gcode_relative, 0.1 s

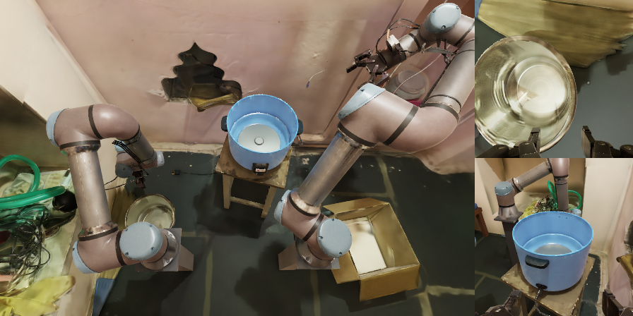R 557 -441 349, -20 78 -59, 97 25 0, 87. L 405 535 -307, -27 -7 -96, 92 26 -28, 47. Camera -141 18 1049, 46 -2 -89, -2 -100 1

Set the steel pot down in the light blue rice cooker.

T1 G91 G1 X0.0 Y0.0 Z0.0 A0.0 B0.0 C0.0 S87.6
T2 G91 G1 X0.3 Y0.2 Z-7.4 A0.0 B0.0 C0.0 S47.3
